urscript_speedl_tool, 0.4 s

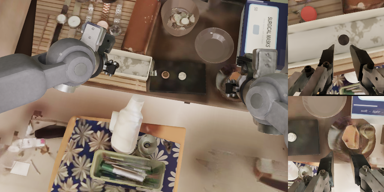R 236 834 292, 1 91 41, 100 -1 -1, 26. L -98 890 375, 17 91 38, 91 0 -40, 25. Camera 950, 0 95 30, 100 0 0

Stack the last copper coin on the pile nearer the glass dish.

speedl(in_tool([0.000, 0.000, 0.000, 0.00, 0.00, 0.00]), a=5) # right
rq_move(179) # right
speedl(in_tool([-0.002, 0.011, 0.061, 0.00, 0.01, 0.00]), a=5) # left
rq_move(180) # left
